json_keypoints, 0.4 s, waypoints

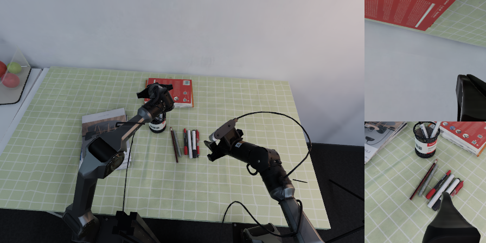R 271 -126 255, 56 53 -64, 71 -70 4, 40. L 522 126 211, 73 36 -58, -44 90 1, 0. Camera -98 -43 910, 55 3 -83, 8 -100 2
{"right": {"points": [203.7, -188.9, 331.6, 249.4, -104.6, 253.5, 291.8, -146.6, 255.8]}, "left": {"points": [434.5, 83.2, 280.7, 517.7, 135.4, 211.1, 526.5, 117.4, 211.0]}}

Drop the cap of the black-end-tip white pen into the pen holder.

{"right": {"points": [203.7, -188.9, 331.6, 249.4, -104.6, 253.5, 291.8, -146.5, 255.8]}, "left": {"points": [384.7, 28.1, 208.9, 462.9, 102.2, 149.1, 481.9, 51.0, 136.7]}}
